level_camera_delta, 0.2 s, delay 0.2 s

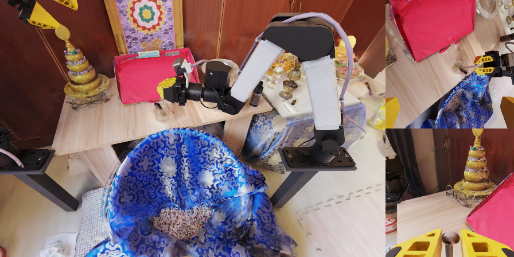R -98 369 508, -99 -2 16, 16 5 99, 15. L -326 164 529, 54 77 33, 84 -50 -21, 90. Camera 500, 1 75 67, 100 -1 0

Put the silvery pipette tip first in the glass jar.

R498516496499498498485 L500500500500500500501
